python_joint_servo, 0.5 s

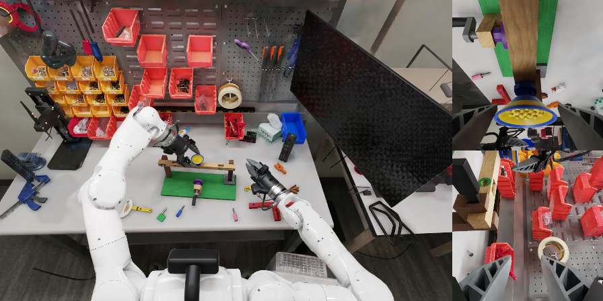R joints 28 4 -41 -120 -9 -11 -11, 511 -186 221, 78 62 0, 2 -3 100, 31. L joints -31 -70 48 -45 94 -4 83, 535 41 205, -4 -64 -77, 100 -7 0, 62. Camera -81 -61 1046, 62 -2 -78, 0 -100 3
right.servo_j([0.490, 0.064, -0.712, -2.089, -0.161, -0.194, -0.187])
right.gripper.move(0.031)
left.servo_j([-0.547, -1.228, 0.843, -0.784, 1.643, -0.069, 1.452])
left.gripper.move(0.062)

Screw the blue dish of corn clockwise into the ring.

left.servo_j([-0.547, -1.228, 0.841, -0.777, 1.643, -0.064, 1.457])
left.gripper.move(0.067)
